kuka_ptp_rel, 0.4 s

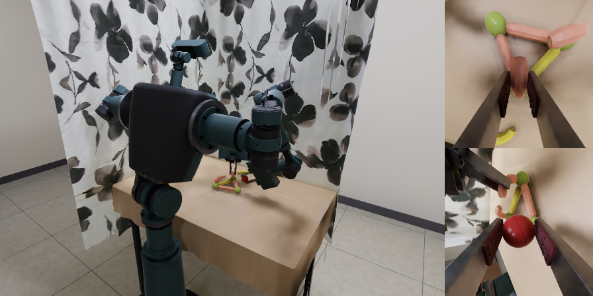R joints 18 115 63 87 108 83 -89, 369 -74 84, -4 84 -53, 25 -51 -82, 33. L joints -146 -119 133 -62 -26 109 93, 404 32 72, -25 -14 -96, -50 87 0, 16. Camera -573 -728 656, 72 61 -34, 65 -76 0

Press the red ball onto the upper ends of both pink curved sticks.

R: PTP_REL {A1 -8.00, A2 -0.17, A3 8.04, A4 -1.87, A5 10.48, A6 -0.18, A7 3.27}
R: GRIP(21.1)
L: GRIP(1.6)
